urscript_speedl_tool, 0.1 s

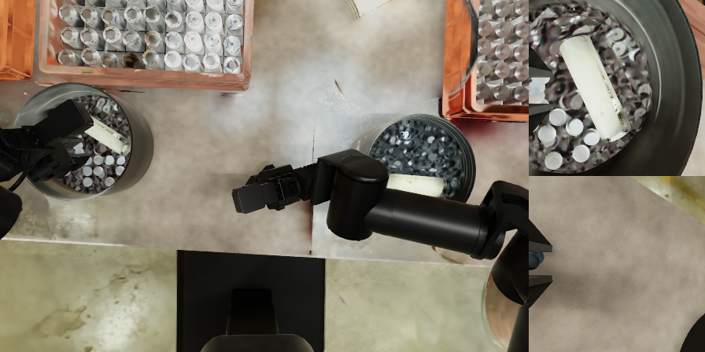R 12 844 -50, -49 86 -13, -26 0 97, 23. L -336 752 36, 15 98 9, 53 0 -85, 26. Camera 867, 4 100 -2, 100 -4 0

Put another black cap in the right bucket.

speedl(in_tool([0.000, 0.000, 0.000, -0.04, -0.01, 0.07]), a=5) # right
rq_move(233) # right
speedl(in_tool([0.016, 0.016, -0.048, 0.00, 0.11, 0.15]), a=5) # left
rq_move(194) # left
